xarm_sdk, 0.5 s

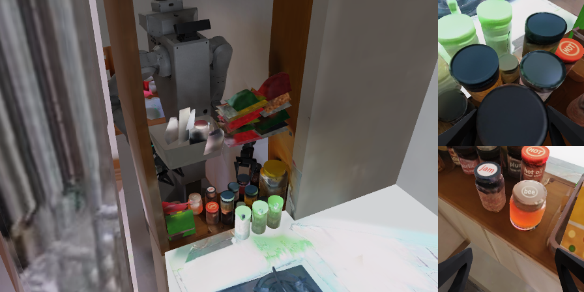R 299 -188 129, 72 42 -55, 50 -87 -1, 83. L 490 88 176, 63 -54 -56, -65 -76 -1, 66. Camera 1735 -724 1374, -73 39 -56, 48 88 0
right.set_servo_cartesian([298.5, -188.1, 129.3, -179.0, -56.7, 29.1])
right.set_gripper_position(781)
left.set_servo_cartesian([490.2, 88.2, 176.5, -179.1, -56.1, -41.5])
left.set_gripper_position(626)

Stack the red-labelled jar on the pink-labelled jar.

right.set_servo_cartesian([298.5, -187.9, 129.2, -179.0, -56.7, 29.0])
right.set_gripper_position(799)
left.set_servo_cartesian([493.1, 89.2, 163.9, -178.8, -55.9, -42.2])
left.set_gripper_position(476)
